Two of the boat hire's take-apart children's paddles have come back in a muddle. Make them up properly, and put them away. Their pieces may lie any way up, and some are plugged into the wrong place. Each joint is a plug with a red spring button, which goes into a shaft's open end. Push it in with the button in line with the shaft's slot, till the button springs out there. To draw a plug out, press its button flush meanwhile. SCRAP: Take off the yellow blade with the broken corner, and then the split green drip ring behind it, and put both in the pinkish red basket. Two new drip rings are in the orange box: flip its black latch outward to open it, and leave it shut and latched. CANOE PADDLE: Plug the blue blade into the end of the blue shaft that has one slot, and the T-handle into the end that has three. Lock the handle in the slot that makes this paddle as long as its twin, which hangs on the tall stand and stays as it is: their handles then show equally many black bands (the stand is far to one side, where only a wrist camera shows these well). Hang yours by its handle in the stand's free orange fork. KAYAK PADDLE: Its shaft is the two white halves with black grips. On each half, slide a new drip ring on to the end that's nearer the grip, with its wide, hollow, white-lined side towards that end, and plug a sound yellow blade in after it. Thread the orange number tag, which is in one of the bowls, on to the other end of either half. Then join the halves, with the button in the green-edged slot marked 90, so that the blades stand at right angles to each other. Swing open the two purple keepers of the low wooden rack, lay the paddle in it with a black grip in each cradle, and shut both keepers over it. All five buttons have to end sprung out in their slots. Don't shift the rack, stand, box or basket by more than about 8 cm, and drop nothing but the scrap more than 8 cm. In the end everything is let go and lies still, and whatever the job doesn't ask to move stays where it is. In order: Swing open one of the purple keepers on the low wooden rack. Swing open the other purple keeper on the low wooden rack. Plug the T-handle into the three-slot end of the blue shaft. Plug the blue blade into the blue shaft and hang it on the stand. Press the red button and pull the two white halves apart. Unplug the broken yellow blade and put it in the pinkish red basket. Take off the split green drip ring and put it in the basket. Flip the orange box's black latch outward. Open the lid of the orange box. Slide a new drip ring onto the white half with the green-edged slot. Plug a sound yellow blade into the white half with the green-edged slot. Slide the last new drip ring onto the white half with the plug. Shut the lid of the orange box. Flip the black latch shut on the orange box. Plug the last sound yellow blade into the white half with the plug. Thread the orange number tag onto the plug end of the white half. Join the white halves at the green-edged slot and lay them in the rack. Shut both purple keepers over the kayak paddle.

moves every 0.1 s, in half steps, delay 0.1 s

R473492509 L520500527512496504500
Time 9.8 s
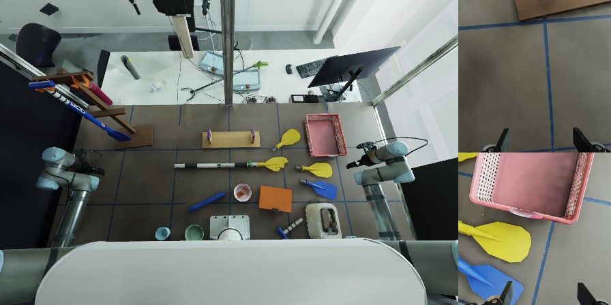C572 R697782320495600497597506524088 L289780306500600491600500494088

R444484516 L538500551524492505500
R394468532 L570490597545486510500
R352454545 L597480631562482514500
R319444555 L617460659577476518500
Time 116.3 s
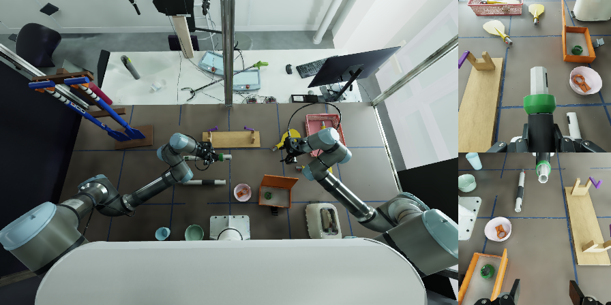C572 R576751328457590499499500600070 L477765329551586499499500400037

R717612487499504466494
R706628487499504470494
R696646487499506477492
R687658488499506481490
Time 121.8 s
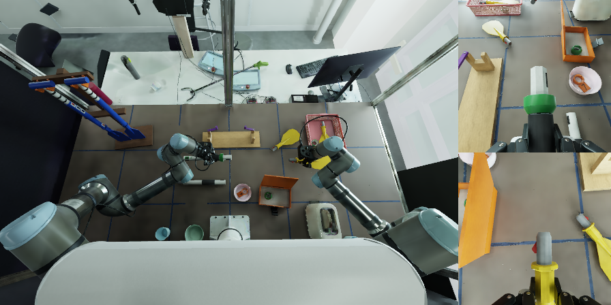C572 R609777328487599501505500600027 L478765329551586499498500400037

R262434500499496487490
R260436499499496487490
R262438500499496487490
R264440499499496487490
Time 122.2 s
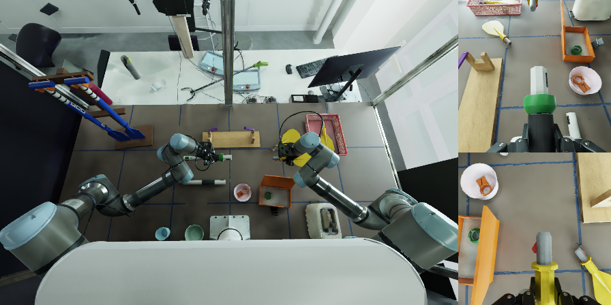C572 R578768329493600501503500600027 L478765329551586499498500400037

R277444499499496487490
R290450500497496488490
R307460499498498490490
R322470497499498492490
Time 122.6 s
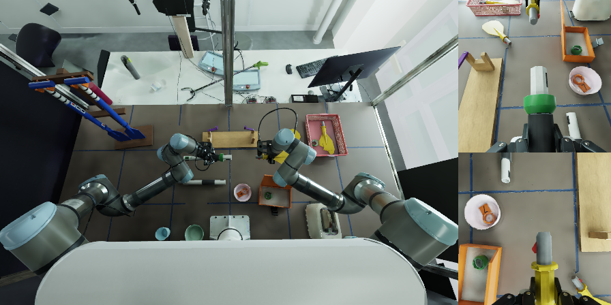C572 R554762329497600500502500600027 L478765329551586499498500400037

R343484497498498494490
R360494497
R384500498
R402504497
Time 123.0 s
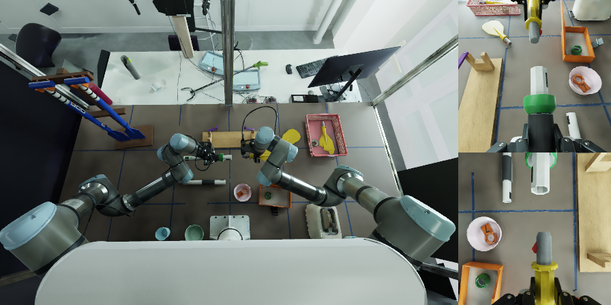C572 R535759330499600500501500600027 L478765329551586499498500400037

R425506496
R443506498
R462506496
R475504497
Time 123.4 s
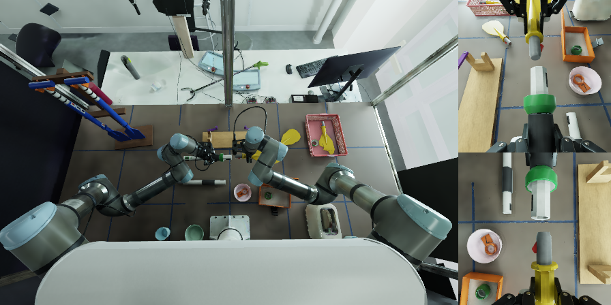C572 R525760330500600500501500600027 L478765329551586499498500400037

R486502497
R490502497
R495502498
R497502497
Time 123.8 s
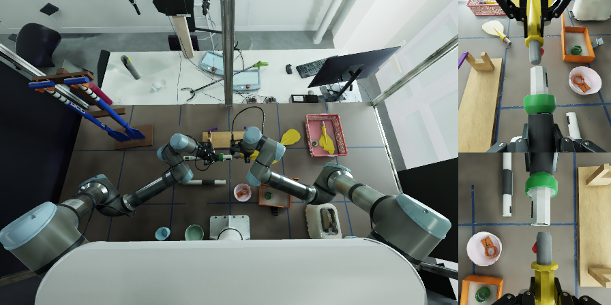C572 R523760329500600500501500600027 L478765329551586499498500400037

hold
hold
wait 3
R494500496501502493490
R486502493502504488490
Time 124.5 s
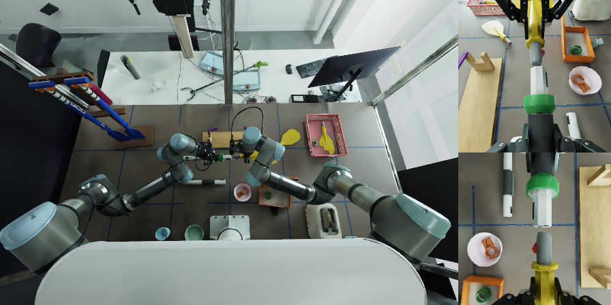C572 R523760329500600499501501600027 L478765329551586499498500400037

R475502493502504488490
R467504494503504492490
R455506497
R444508499
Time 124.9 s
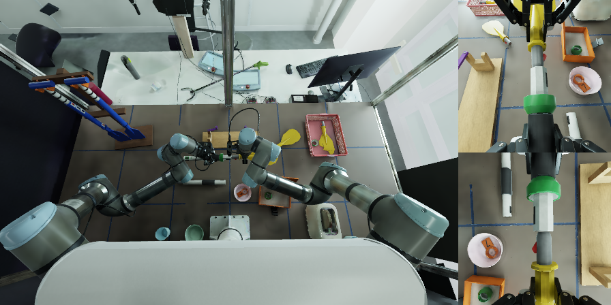C572 R521760328504600500502500600027 L478765329551586499498500400037

R440508501
R436508502
R444506501
R452506500
